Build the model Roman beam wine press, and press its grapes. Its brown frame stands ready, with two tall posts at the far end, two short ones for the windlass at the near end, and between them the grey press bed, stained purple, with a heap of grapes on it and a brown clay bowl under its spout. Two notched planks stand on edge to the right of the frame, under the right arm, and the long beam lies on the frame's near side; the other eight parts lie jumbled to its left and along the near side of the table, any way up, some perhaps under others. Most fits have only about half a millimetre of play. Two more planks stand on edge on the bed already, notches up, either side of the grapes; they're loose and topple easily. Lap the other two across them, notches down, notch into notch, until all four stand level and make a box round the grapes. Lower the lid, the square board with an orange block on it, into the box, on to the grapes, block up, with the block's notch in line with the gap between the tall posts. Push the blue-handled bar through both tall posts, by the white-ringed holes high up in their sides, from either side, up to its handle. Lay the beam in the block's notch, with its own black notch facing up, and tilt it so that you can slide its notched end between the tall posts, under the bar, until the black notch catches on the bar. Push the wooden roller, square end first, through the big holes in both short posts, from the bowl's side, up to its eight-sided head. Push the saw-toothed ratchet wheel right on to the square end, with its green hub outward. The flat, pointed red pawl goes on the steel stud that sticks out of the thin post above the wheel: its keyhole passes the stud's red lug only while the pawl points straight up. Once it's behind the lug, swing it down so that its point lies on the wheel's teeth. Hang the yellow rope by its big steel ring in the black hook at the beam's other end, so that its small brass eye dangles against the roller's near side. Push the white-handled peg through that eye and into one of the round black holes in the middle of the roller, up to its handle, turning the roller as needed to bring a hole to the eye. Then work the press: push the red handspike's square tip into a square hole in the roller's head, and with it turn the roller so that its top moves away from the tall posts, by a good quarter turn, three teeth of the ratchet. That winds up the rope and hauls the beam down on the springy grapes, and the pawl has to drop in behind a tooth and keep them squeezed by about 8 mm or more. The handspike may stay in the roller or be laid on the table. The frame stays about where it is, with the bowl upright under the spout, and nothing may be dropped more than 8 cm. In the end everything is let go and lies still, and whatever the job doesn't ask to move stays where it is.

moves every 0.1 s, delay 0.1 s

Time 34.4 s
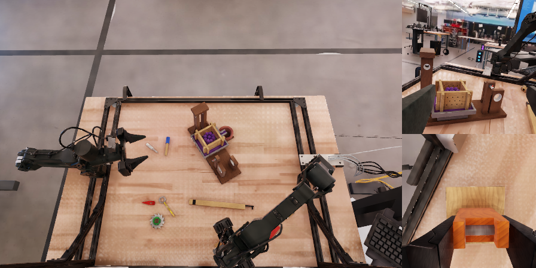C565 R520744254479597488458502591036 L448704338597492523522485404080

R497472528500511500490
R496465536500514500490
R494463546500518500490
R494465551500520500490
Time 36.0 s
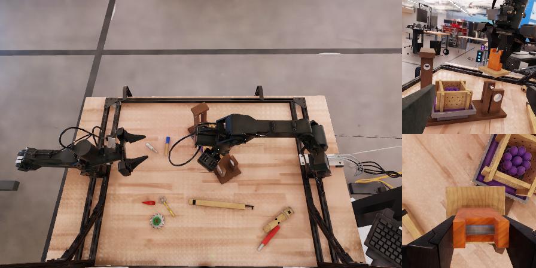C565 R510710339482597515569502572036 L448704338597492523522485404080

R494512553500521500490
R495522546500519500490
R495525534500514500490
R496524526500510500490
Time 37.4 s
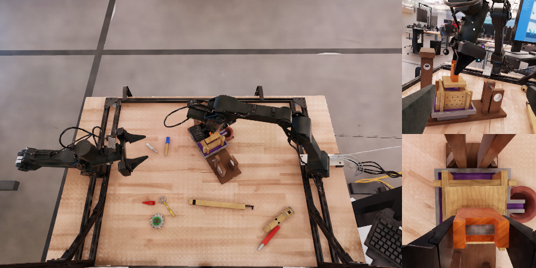C565 R507725361488597519588502547036 L448704338597492523522485404080

R500503500
R500504500
R500503500
R500502500
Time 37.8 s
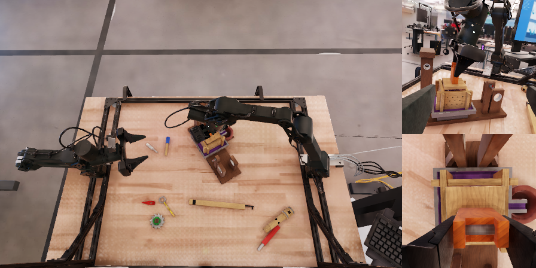C565 R507726361487597520588502547036 L448704338597492523522485404080

R500503500
R500504500
R500505500
R500505500
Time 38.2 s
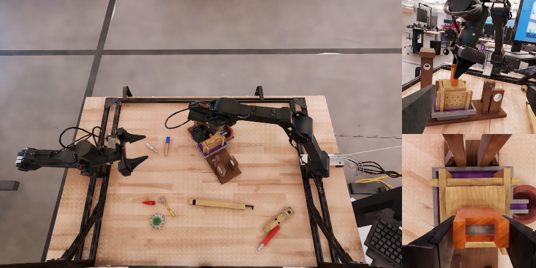C565 R507728361487597520588502547036 L448704338597492523522485404080

R500505501
R500503500
R500503500
R500504500
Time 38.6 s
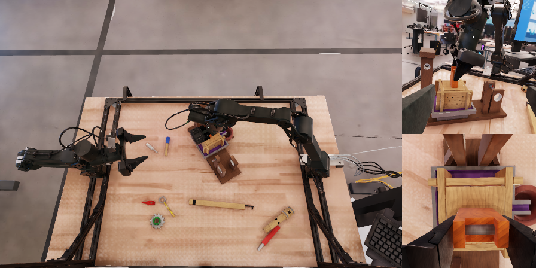C565 R507730361487597520588502547036 L448704338597492523522485404080

R500503500
hold
hold
hold
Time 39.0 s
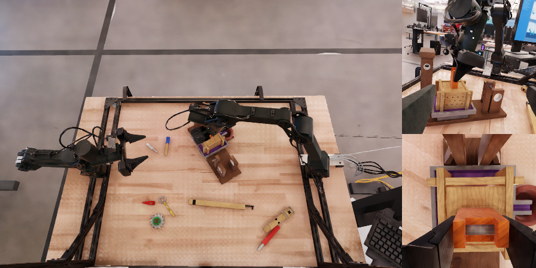C565 R507730361487597520588502547036 L448704338597492523522485404080

hold
R500501500500500500514
R500501501500500500514
R499501500500500500511
hold
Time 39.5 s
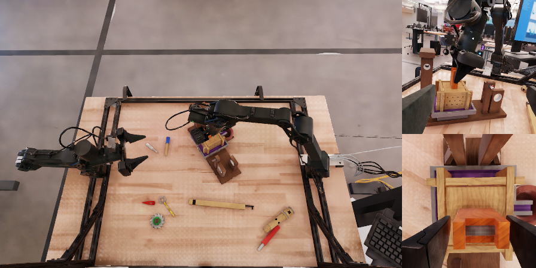C565 R507730361487597520588502547048 L448704338597492523522485404080

hold
hold
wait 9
R502491498 L501503502502503502466
R504482496 L502506504503506503466
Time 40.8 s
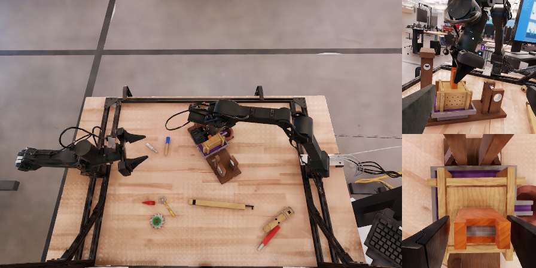C565 R507730361487597520588502547048 L448705339597493523522486403069

R507474494502499501531 L502507505505509504478
R509472493503497503531 L503507505505510504495
R516473492506494507519 L503508506506511505500
R523476491509491511500 L503509505506512505500
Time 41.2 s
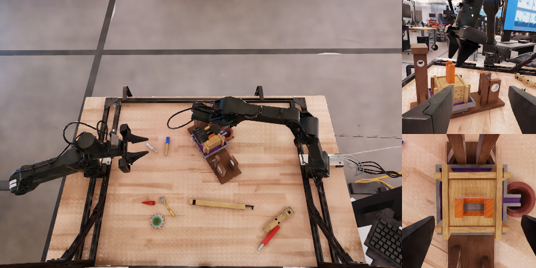C565 R511719358482596523586505550078 L449708341600498509509493401047

R525482491511489514500 L503510506507512506500
R527488491511489514500 L503510507507512506500
R528494491511488514500 L503510508507513506500
R529496491512488515500 L503511508507513506500
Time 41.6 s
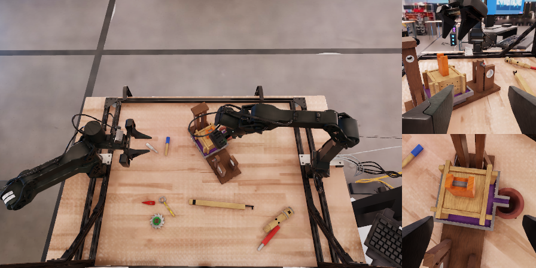C565 R522713354459586532575512564078 L451712343600507493493503400047

R530498489513487517500 L504512509508515507500
R532499489513487517500 L504514509509516508500
R532498489513487517500 L504513510510517508500
R533499488513487517500 L504514509509517508500
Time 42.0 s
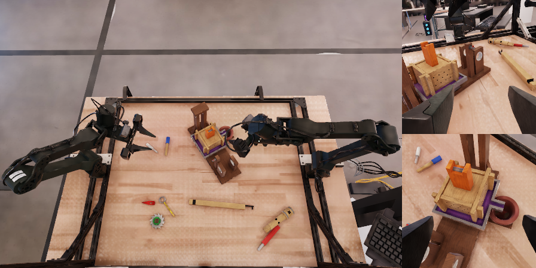C565 R534712351435567536559515579078 L452718347594520473471510405047

R531498487513486516500 L504512510509516507500
R530498488512487516500 L503513511508515507500
R528501490511488515500 L504515512509517508500
R527506490511489513500 L504516513511519509500
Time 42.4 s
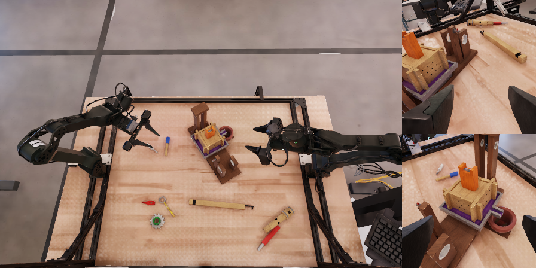C565 R546712346416544532540512591078 L454724351583533456449516416047

R523510490510490512500 L505520516514524512500
R521515491509491511500 L506524519515528514500
R517514494507493509500 L505526521516530515500
R513511495505494507500 L506526523517531515500
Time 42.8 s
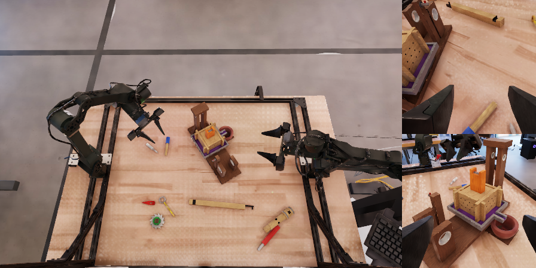C565 R554715343406525525527506596078 L456733357555556438419519445047

R506506497502497503500 L505526523517530516500
R502503499 L505527523517530515500
L504524521515527514500
L504520519513524512500
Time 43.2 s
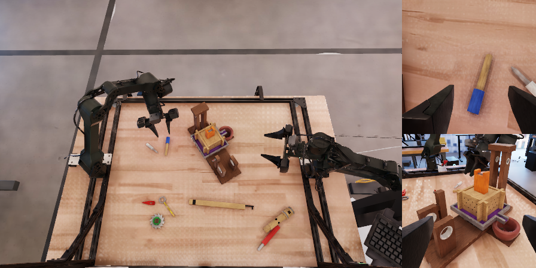C565 R555717343405522523525504597078 L457745366515578439401508486047

L504515514510519509500
L503512512508515507500
L501506506504508504500
L500502502501502501500
